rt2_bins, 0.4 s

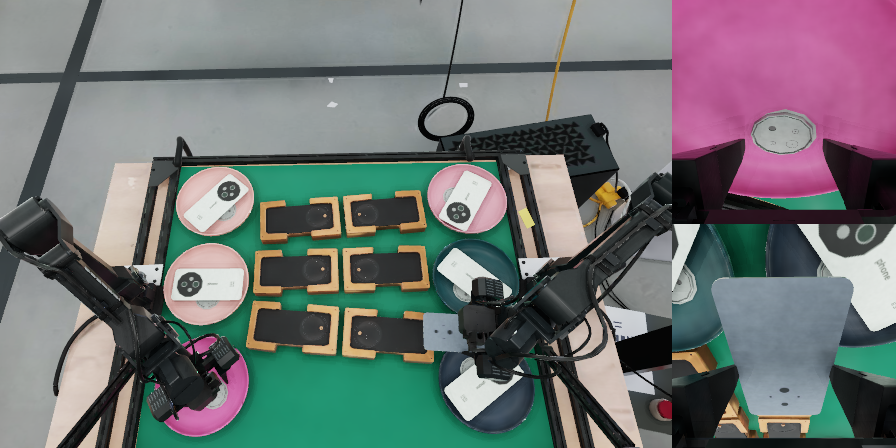R -106 -256 101, 4 41 -91, -100 9 -1, 73. L -205 275 24, -31 -26 -91, 64 -77 0, 65. Camera -274 -6 989, 42 1 -91, -1 -100 -2

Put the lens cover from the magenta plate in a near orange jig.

0 128 128 128 128 128 128 151 128 128 123 128 128 128 46
